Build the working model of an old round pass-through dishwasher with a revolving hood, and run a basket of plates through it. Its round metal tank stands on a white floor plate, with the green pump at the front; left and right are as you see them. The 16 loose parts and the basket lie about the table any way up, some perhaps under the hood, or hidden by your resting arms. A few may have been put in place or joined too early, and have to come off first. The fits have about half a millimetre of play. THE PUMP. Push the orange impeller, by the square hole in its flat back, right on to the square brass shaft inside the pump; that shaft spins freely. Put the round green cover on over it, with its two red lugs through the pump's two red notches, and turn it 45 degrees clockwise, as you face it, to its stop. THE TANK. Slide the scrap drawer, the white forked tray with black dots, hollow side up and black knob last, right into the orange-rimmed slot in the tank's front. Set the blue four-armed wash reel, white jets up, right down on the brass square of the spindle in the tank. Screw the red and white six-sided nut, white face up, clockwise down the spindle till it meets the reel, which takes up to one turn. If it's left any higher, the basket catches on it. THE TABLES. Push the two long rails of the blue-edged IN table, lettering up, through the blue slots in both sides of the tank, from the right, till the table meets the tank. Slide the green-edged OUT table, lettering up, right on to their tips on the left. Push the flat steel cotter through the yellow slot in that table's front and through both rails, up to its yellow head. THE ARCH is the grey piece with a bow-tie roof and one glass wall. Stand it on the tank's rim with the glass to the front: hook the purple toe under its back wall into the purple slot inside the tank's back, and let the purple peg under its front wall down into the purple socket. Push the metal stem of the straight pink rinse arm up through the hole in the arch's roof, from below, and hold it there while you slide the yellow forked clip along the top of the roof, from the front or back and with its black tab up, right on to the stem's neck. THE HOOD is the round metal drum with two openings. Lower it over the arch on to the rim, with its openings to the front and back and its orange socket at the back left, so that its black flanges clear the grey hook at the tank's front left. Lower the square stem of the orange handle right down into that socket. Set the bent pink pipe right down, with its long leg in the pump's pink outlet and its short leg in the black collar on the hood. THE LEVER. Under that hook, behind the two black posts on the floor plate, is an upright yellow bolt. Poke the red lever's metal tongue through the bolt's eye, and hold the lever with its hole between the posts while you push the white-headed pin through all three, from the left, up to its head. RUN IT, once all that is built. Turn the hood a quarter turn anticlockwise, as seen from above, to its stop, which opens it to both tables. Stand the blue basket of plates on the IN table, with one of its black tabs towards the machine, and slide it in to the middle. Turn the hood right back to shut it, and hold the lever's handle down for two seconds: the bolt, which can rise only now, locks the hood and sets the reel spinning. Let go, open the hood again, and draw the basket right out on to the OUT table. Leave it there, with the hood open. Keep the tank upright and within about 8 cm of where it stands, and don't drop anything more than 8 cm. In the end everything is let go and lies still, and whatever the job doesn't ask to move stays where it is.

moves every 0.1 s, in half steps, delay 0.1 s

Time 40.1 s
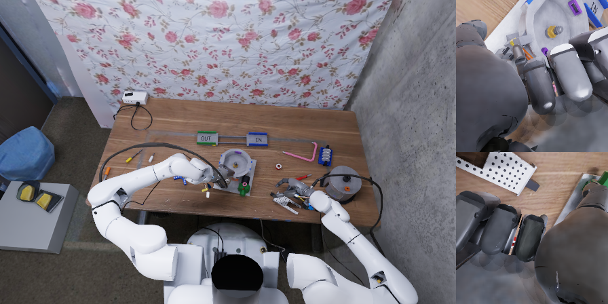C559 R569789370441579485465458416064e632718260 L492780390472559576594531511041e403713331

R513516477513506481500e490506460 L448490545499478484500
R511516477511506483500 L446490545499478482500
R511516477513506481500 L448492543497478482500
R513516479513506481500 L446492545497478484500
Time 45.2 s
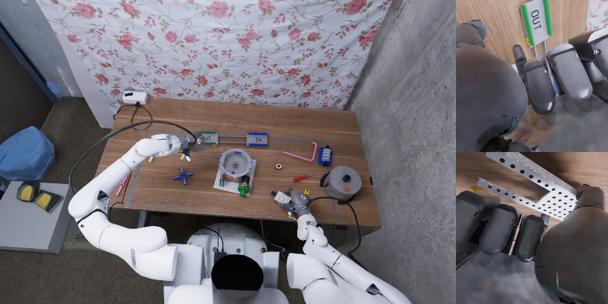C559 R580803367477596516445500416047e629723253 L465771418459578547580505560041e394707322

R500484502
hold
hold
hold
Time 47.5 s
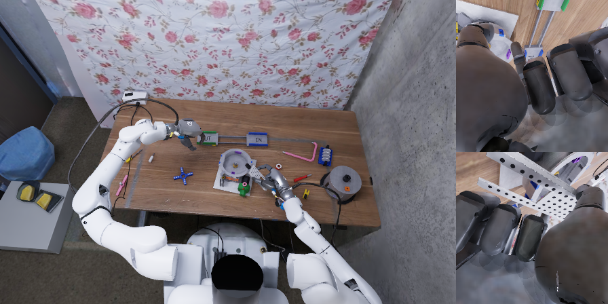C559 R543775387424560526456483412047e618742257 L473759417500600506563495578027e396707326

R445464533509498526490 L506488502485490483500
R447464533507498526490 L504490500485490483500
R443464531507496528490 L508486500485490481500
R445464531509496526490 L506490502485490483500
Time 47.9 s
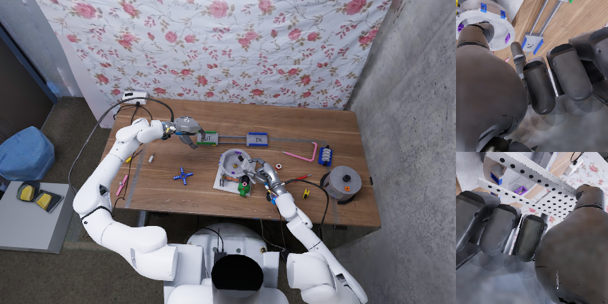C559 R531767394413541528461480410047e610750262 L475754417516599496556495583027e397708325

R445466531507498526490 L506490502485490483500
R443464533507498526490 L508488500485490481500
R443464531507496526490 L506490500485492483500
R445466531507496526490 L506488500485492483500
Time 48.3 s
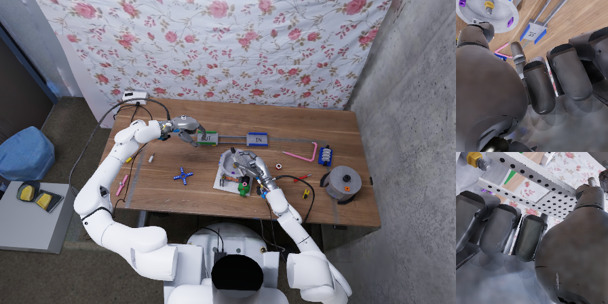C559 R522761399407526528466478408047e602756267 L477751417529595488550496587027e397710325

R443466531507498526490 L506486500483490483500
R443466531507498526490 L506490498485490483500
R445466529507496526490 L508486498483488479500
R445466531507496526490 L512482497479486473500
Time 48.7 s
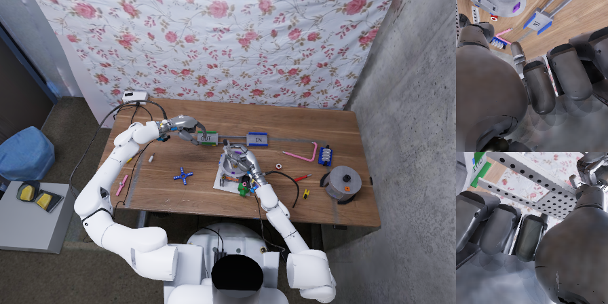C559 R510753405404504527473477406047e591762275 L479747417545587479543499590027e397711324

R465480520505498514490 L514480497477486473500
R486494507 L514482497477488473500
L514480497479488473500e497520482
R500496502 L514482497479486473500
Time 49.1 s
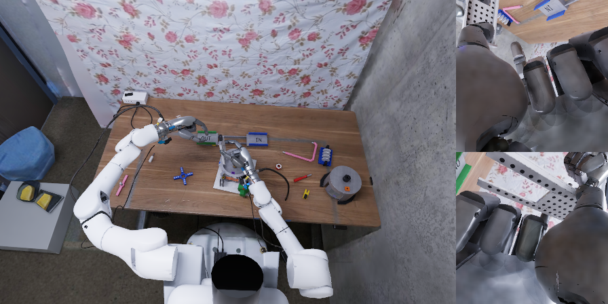C559 R504750408403495525476477406047e585764279 L482742417562573472535506593027e396713322

R500496502 L516480495479486471500
L516482493479488473500
R500496502 L510492494487494487500
R500496502 L508494496489494488500
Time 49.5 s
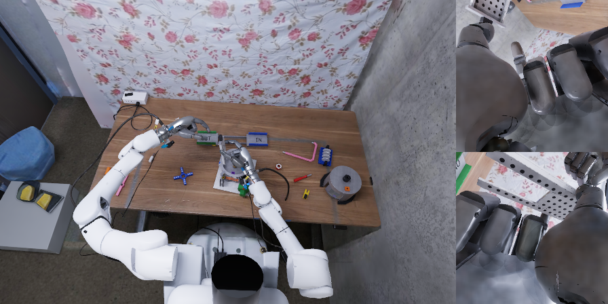C559 R504750408403495525476477406047e585764279 L485737417579553470527514595027e395716318

L508484500487492485500
L508490496487494485500
L508494496492496490500
L506494496492496490500
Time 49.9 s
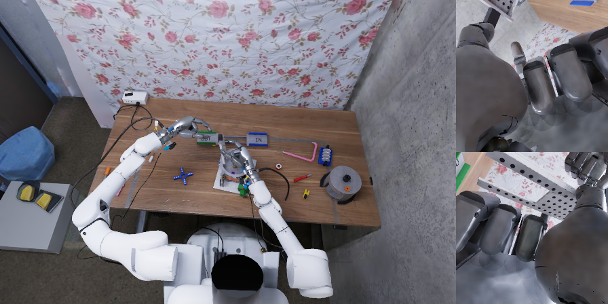C559 R504750409403495525476477406047e585764279 L486734417586542470524519595027e394717316

L508490498489494486500
L508492498489494486500
L506496496494496492500
L502500496
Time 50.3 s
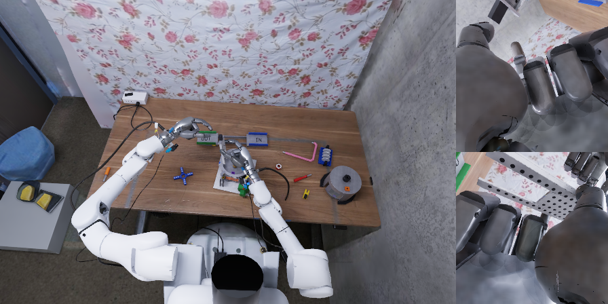C559 R504750409403495525476477406047e585764279 L488732417590532471522523595027e394717314

hold
hold
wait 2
L522506495
L538512490
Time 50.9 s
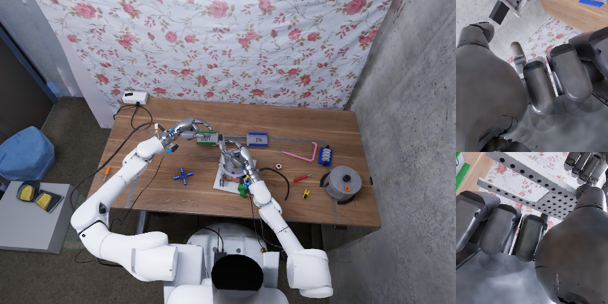C559 R504750409403495525476477406047e585764279 L488732416591531472521523595027e394718314

L539514486498502500500
L531514488
L526510491
L524508491
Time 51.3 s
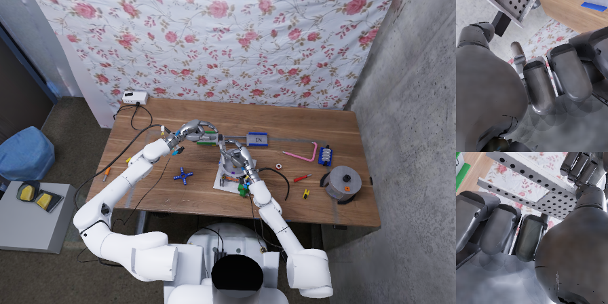C559 R504750409403495525476477406047e585764279 L495734415591531472521524595027e395719314

L518508493
L516506493
L516508493
L516508493
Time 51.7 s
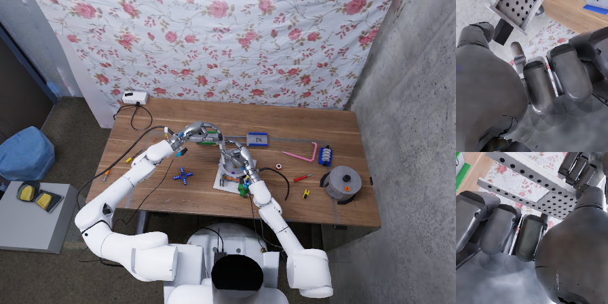C559 R504750409403495525476477406047e585764279 L498735414591531472521524595027e395720315

L516508493
L512506495
L506504498
hold
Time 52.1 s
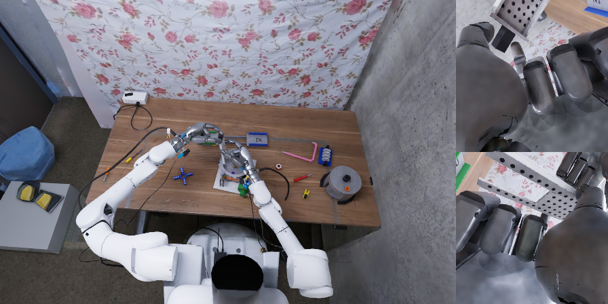C559 R504750409403495526476477406047e585764279 L500736413591531471522524595027e396721315

L502502498498500502474
L502502498498500502474
L500500500500500500492
L502500500502502500492
